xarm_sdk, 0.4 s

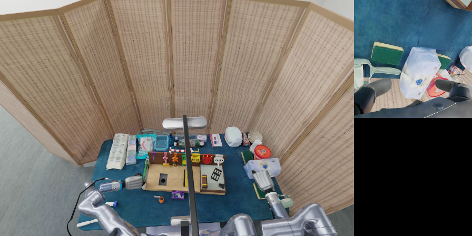R 309 -471 246, 39 -18 -90, 88 37 30, 64, tips -15 87 132, -23 144 135, -28 81 85, -45 82 78, -63 85 73. L 393 283 125, 51 -4 -86, -9 -100 -1, 21, tips -5 93 118, 14 117 145, 16 84 79, 34 90 74, 51 88 66. Camera -105 22 1252, 69 -2 -73, -5 -100 -2
right.set_servo_cartesian([309.1, -471.5, 245.9, 161.6, 17.8, 107.3])
right.set_gripper_position(520)
right.move_thumb(-15.4, 87.1, 131.8)
right.move_index(-22.8, 144.1, 134.8)
right.move_middle(-28.2, 81.5, 85.3)
right.move_ring(-45.0, 82.3, 77.6)
right.move_little(-63.1, 85.1, 72.5)
left.set_servo_cartesian([393.1, 283.4, 125.2, -179.6, -30.7, -5.5])
left.set_gripper_position(171)
left.move_thumb(-5.2, 93.3, 117.7)
left.move_index(14.3, 117.0, 145.2)
left.move_middle(16.2, 84.1, 79.2)
left.move_ring(34.1, 89.5, 73.6)
left.move_little(51.4, 87.7, 66.4)

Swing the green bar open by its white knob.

right.set_servo_cartesian([309.1, -471.2, 246.0, 161.5, 17.8, 107.4])
right.set_gripper_position(561)
right.move_thumb(-15.4, 87.2, 131.7)
right.move_index(-22.9, 143.6, 134.8)
right.move_middle(-28.1, 81.5, 85.3)
left.set_servo_cartesian([390.0, 273.0, 124.9, -180.1, -30.1, -1.7])
left.set_gripper_position(150)
left.move_index(14.3, 117.1, 145.2)
